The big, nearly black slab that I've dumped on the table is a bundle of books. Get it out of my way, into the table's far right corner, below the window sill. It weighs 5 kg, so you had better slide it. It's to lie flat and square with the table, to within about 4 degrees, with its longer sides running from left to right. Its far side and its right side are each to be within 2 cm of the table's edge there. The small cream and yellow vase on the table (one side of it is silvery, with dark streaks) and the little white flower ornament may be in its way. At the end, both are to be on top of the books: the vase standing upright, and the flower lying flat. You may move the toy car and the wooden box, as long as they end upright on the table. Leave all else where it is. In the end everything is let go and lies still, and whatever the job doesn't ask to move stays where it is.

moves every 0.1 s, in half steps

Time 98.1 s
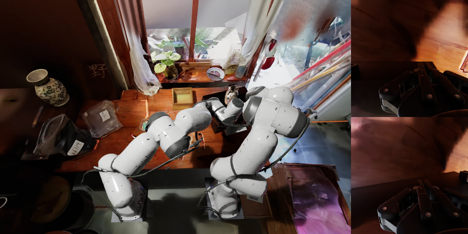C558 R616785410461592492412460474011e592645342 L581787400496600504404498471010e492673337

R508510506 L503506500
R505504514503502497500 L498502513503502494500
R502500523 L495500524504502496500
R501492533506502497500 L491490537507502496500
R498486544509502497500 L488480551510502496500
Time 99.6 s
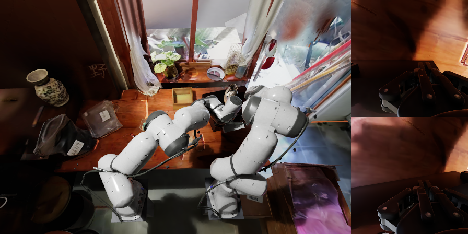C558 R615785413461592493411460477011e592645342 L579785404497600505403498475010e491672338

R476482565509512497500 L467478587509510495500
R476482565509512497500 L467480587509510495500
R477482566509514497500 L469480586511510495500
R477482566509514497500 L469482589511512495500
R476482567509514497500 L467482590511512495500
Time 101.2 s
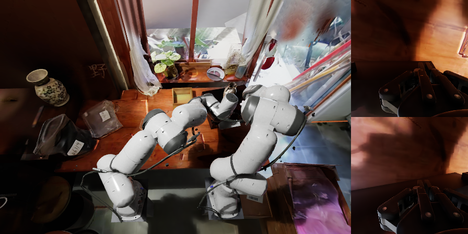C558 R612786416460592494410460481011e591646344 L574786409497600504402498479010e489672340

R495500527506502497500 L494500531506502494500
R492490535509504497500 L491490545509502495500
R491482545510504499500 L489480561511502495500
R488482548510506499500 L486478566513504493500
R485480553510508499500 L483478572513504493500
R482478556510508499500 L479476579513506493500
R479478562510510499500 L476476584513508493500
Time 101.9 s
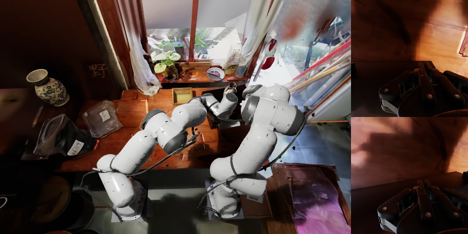C558 R612786417460592495410460482011e591646344 L574786409497600504402498479010e489672341

R476478565510510499500 L473474590513510493500
R475476566509510497500 L471474594511510495500
R475478566509512497500 L470474596511510495500
R475478566509512497500 L470476596511510495500
R476480565509512497500 L473476593511510495500
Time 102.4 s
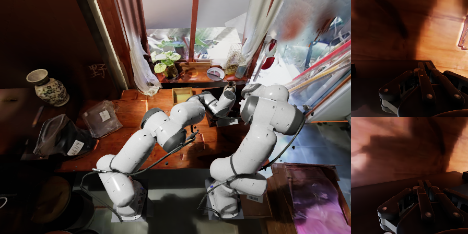C558 R611785419460592496410460484011e591646344 L572785413497600505402498482010e488672342

R478480563509514497500 L474476591511510495500
R478480563509514497500 L476478593511510495500
R478480563509514497500 L476478593511510495500
R479480565509514497500 L477480594511510495500
R479480565509514497500 L478482593511510495500
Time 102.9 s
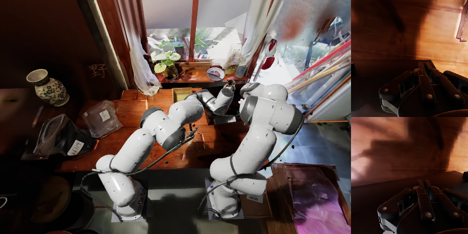C558 R609784422460592498409460487011e590646345 L569784417498600505401498486010e486672343

R479480565509514497500 L480482594510510493500
R480482566509514497500 L480484594511510495500
R480482566509514497500 L481486596511510495500
R500500500500500500500 L500500500500500500500
L500500500
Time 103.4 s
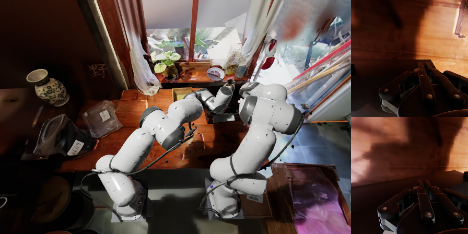C558 R608783423460592499409460489011e590646345 L568783419498600505401498488010e486672344

hold
hold
R496514496 L500516497500502497500
R493528490 L502532493
R493526496 L500530500
R493520504 L501524507
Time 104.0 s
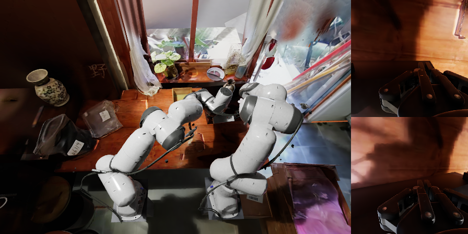C558 R607785423460592497409460489011e590646346 L568785419497600504401497487010e486672344

R493510515503502497500 L501512521503502494500
R494500525506504497500 L499500534507502493500
R492490535509504497500 L501488547510502493500
R491484542509506497500 L499476562514502492500
R489482546509506497500 L496476568514504492500
R488482551509508497500 L496474573514506492500
R485480553509510497500 L493474579514506492500
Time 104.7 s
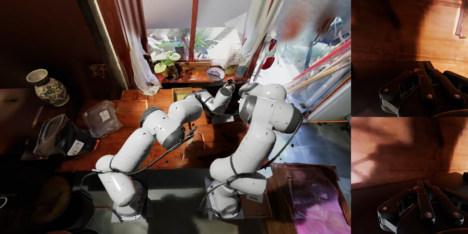C558 R607786423460592498409460489011e590647346 L567786419497600504401497487010e486673345

R482480559510512499500 L490472585514508492500
R479478562511512497500 L487472590514510492500
R479478565510512496500 L484470596514510492500
R479478565510510496500 L484472599514510492500
R500500500500500500500 L500500500500500500500
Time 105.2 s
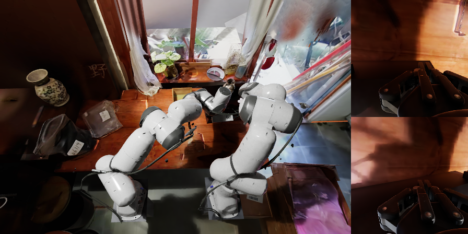C558 R607785424460591499409460490011e590647346 L567786420497600504401498489010e486673345

L500500500
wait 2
R499506496 L504506496500502497500
R497512491500500497500 L509514495500502494500
R497510497 L508512500
R497508503 L507512507
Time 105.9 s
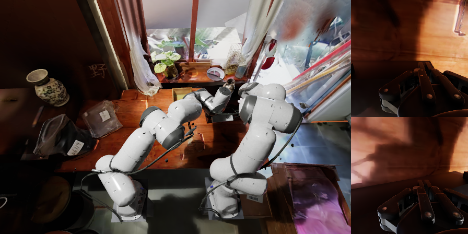C558 R607786424460591499409460490011e590647346 L567786420497600504401498488010e486673345

R497504511503502497500 L504506518503502494500
R497500520 L504502530506502494500
R495492530507502496500 L502490545510502493500
R495484541510504496500 L500480561513502493500
R493484545510504496500 L497478566513504493500
R489482549510506496500 L496478573513504493500
R488482554509508497500 L494476578513506493500
R485482556509508497500 L491476583513508493500
R483480560509510497500 L490474590513508493500
R482480565509512497500 L488474595513510493500
R482480565509514497500 L487474596511510492500
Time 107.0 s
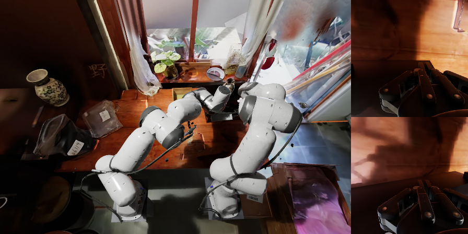C558 R606785426460592500409460491011e590647346 L566785422497600505401498490010e485673346

R482480565509514497500 L488478595511510492500
R483482563509514497500 L490478593511510492500
R485482565509514497500 L491480592511508492500
R485482565509514497500 L493482590511508492500
R485482565509514497500 L494484592511510492500
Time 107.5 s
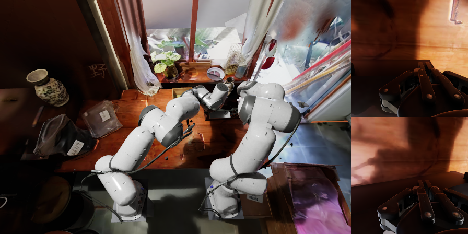C558 R604784428460592501409460493011e589647347 L564784426498600505400498493010e484673347

R483482566509514497500 L494486592513510493500
R483482566509514497500 L494486592513510493500
R486484563509512497500 L497488586513508493500
R488486559509510497500 L498490582511506492500
R489500535503508497500 L502506548506506494500
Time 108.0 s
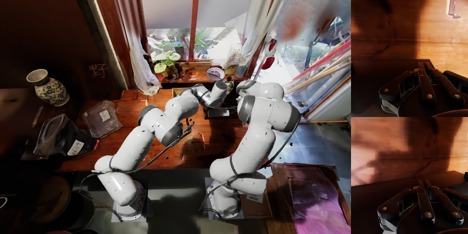C558 R603783430460592502408460495011e589647347 L563783429498600505400498495010e484674348

R491514511499506499500 L505520517499506496500
R491514511499506499500 L505520517499506496500
R491514511499506499500 L505520517499506496500
R494510511500506497500 L507518519500506494500
R494508511500508497500 L507514519500506494500
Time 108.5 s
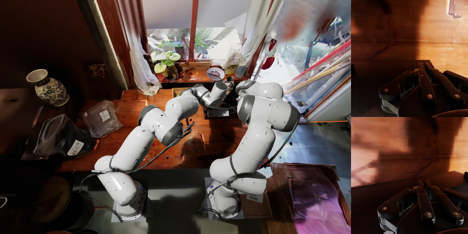C558 R603785430460592501408460496011e589647347 L563784429498600504400498496010e484675349

R494504511500506497500 L507512519501504496500
R494504511 L507508519
R494504511 L507506519
R494504511 L504504518
R494504511 L504502518
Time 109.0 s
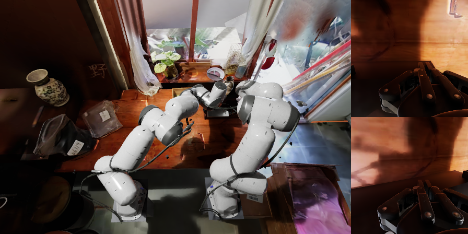C558 R603785430460592501408460498011e589647348 L563785429498600503400498497010e484675349

R494504511 L504502518
R496504513 L504502518
R496504513 L504502518
R496504513 L504502518
R496504513 L504502518
R496504513 L504502518
R496504513 L504502518
R494504511 L490486501507524499500
R494504511 L476470487510546502500
R494504511 L458464482511562503500
R496504513 L444458479513570504500
R496504513 L428454477513574507500
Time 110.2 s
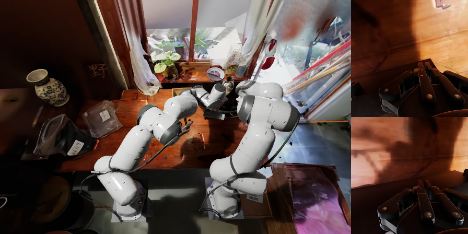C558 R603785430460592501408460498011e589647348 L562785428499600507404497528010e482672349

R496504513 L417450477514574509500
R497502511 L414452483513574510500
R496502510 L414458488513574510500
R496502510 L419466514513576510500
R496500510 L424474540514576512500
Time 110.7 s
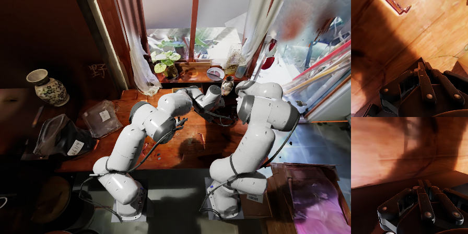C558 R603785430460592501408460498011e589648348 L554782429500599514429490570010e476665348

R497500508 L434480572514574512500
R497500508 L452488591513574510500
R497500506 L463496605515574510500
L468502631517574509500
L484512613513568507500
